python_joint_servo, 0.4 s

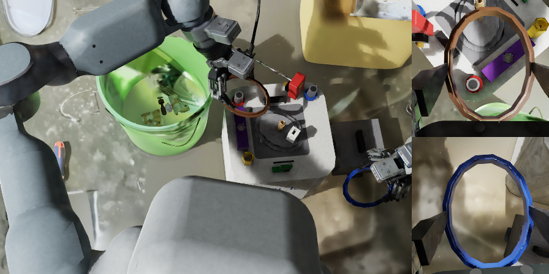R joints 20 22 -84 90 10 21 -65, 341 -327 252, -22 31 -93, 82 57 -1, 85. L joints -14 -57 56 -77 -23 14 74, 479 5 364, -20 -46 -86, -91 41 -1, 86. Camera -5 9 1450, 32 5 -95, 16 -99 0
right.servo_j([0.355, 0.376, -1.461, 1.570, 0.182, 0.369, -1.134])
right.gripper.move(0.085)
left.servo_j([-0.247, -0.995, 0.984, -1.340, -0.400, 0.236, 1.284])
left.gripper.move(0.086)

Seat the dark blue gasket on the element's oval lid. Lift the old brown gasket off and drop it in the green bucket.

right.servo_j([0.437, 0.362, -1.423, 1.596, 0.249, 0.350, -1.246])
right.gripper.move(0.044)
left.servo_j([-0.294, -0.913, 1.044, -1.325, -0.442, 0.135, 1.285])
left.gripper.move(0.045)
